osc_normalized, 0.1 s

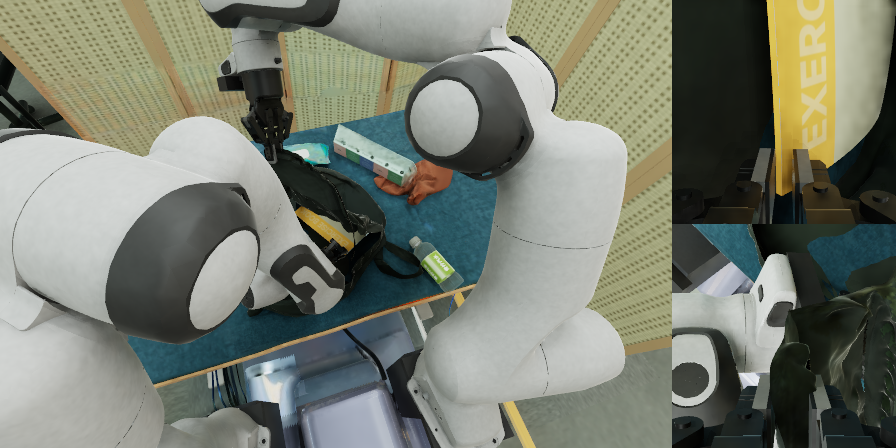R 485 8 322, -63 7 -77, 53 -70 -49, 13. L 354 -100 36, 37 -70 -62, 29 -54 79, 8. Camera 0 8 808, 50 -14 -86, -27 -96 0

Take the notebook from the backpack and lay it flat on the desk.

[0.000, 0.000, 0.000, 0.000, 0.000, 0.000, 1.00, 0.011, 0.051, 0.003, -0.002, 0.013, -0.091, 1.00]
